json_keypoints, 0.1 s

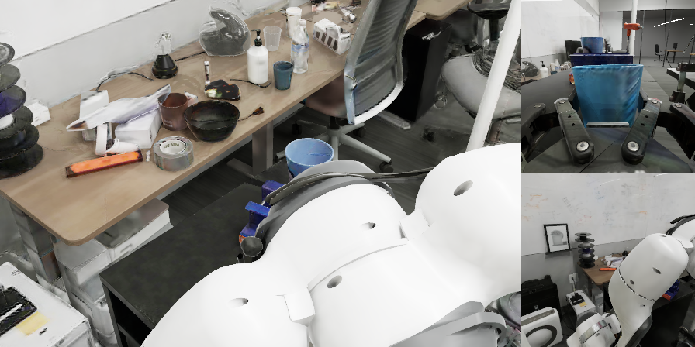R 422 193 51, 14 -99 8, -99 -14 0, 70. Camera 46 548 739, 52 -60 -61, -76 -65 0
{"arm": {"points": [404.7, 311.4, 41.3, 466.4, 199.4, 50.5, 377.4, 186.5, 50.7]}}

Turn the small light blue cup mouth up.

{"arm": {"points": [405.9, 311.8, 36.6, 476.6, 201.1, 45.8, 369.5, 185.7, 45.6]}}
